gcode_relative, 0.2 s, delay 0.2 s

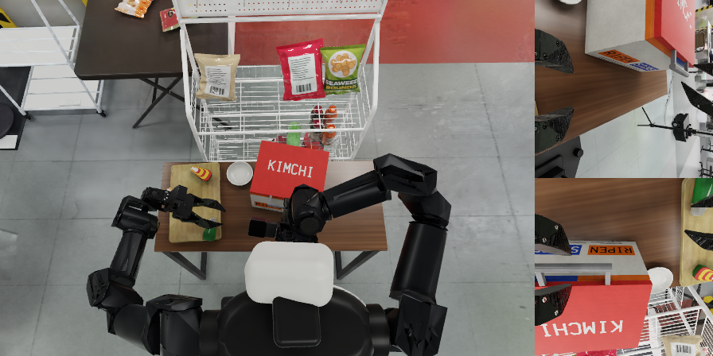R 369 -13 198, 60 8 -80, 80 -18 58, 39. L 377 203 96, -16 -85 -50, -98 18 0, 47. Camera 9 43 1347, 38 0 -93, -3 -100 -1

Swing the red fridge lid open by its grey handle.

T1 G91 G1 X2.3 Y0.7 Z-5.0 A0.0 B0.0 C0.0 S37.8
T2 G91 G1 X0.0 Y0.0 Z0.0 A0.0 B0.0 C0.0 S45.9
